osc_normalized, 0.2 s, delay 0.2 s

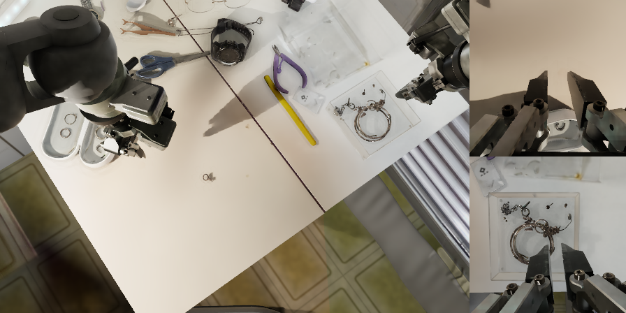R 492 -337 99, 18 15 -97, 64 -77 0, 13. L 399 96 71, -7 -17 -98, -93 37 0, 20. Camera 160 0 866, 27 -6 -96, -2 -100 6

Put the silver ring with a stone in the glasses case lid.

[0.000, 0.000, 0.000, 0.000, 0.000, 0.000, 0.68, -0.055, -0.179, -0.111, -0.011, 0.000, 0.030, 0.54]
